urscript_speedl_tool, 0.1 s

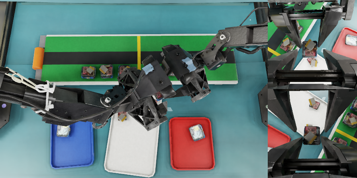R 85 593 175, -56 76 -33, -49 1 87, 37. L 62 576 159, 61 71 35, 49 0 -87, 57. Camera 685, 0 96 28, 100 0 0

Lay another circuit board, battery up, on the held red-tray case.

speedl(in_tool([0.000, 0.000, 0.000, 0.00, 0.00, 0.00]), a=5) # right
rq_move(255) # right
speedl(in_tool([-0.006, 0.003, -0.029, 0.00, 0.00, 0.00]), a=5) # left
rq_move(29) # left
